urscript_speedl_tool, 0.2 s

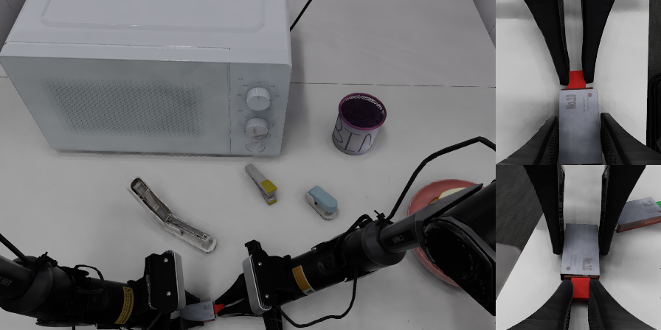R -19 694 198, -81 55 -17, -21 0 98, 12. L -72 693 187, 64 76 12, 18 0 -98, 31. Camera 708, 2 83 56, 100 -2 0

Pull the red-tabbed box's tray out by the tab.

speedl(in_tool([-0.029, 0.003, -0.045, 0.00, 0.00, 0.00]), a=5) # right
rq_move(250) # right
speedl(in_tool([0.003, 0.001, 0.002, 0.00, 0.00, 0.00]), a=5) # left
rq_move(196) # left
